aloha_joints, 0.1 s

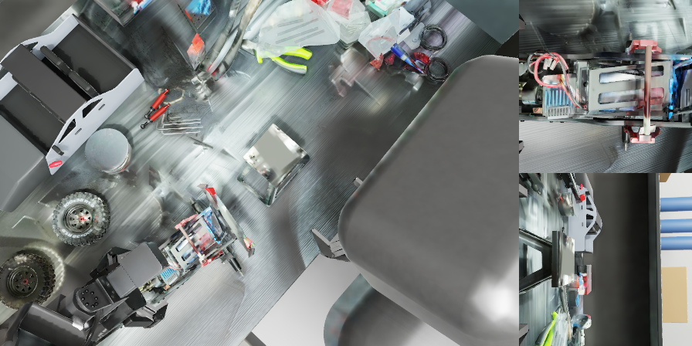R joints 32 -21 54 -86 23 -40 -70, 129 -52 100, 100 2 0, 2 -100 0, 106. L joints 105 101 65 -123 12 21 -40, 266 253 65, -6 -34 -94, -98 19 -1, 96. Camera 138 107 898, 13 -14 -98, -74 -67 0
[1.832, 1.764, 1.127, -2.145, 0.208, 0.369, -0.698, 0.90, 0.552, -0.368, 0.947, -1.494, 0.409, -0.703, -1.218, 1.00]

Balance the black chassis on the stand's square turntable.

[1.859, 1.804, 1.115, -2.114, 0.215, 0.368, -0.660, 0.91, 0.552, -0.368, 0.947, -1.494, 0.409, -0.703, -1.218, 1.00]
